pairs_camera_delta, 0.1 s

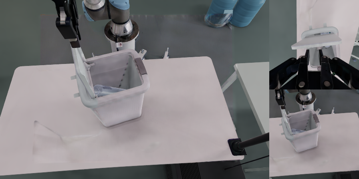R -150 -130 439, -4 60 80, -13 -80 59, 26. Camera 858, -1 -47 -89

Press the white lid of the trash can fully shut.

position x=-18 y=+6 z=-2 rotation rx=+1.5 ry=-1.4 rz=-7.7 grip=-26
